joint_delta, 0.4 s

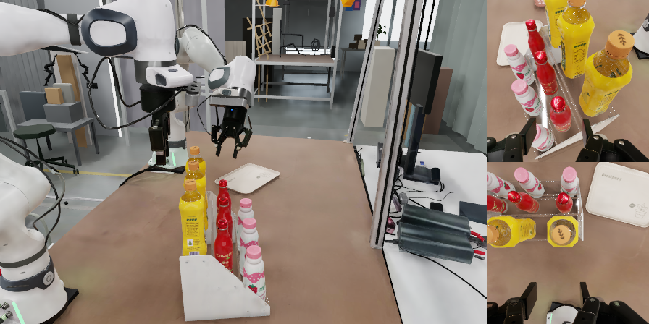R joints 8 -29 5 -121 2 90 -3, 373 -424 468, -2 -1 -100, 28 -96 1, 54. L joints -37 20 -14 -94 -33 135 67, 444 -100 353, -8 -61 -79, -99 12 1, 56. Camera 712 -1128 778, -18 90 -39, 98 20 0

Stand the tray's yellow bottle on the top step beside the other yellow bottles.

done
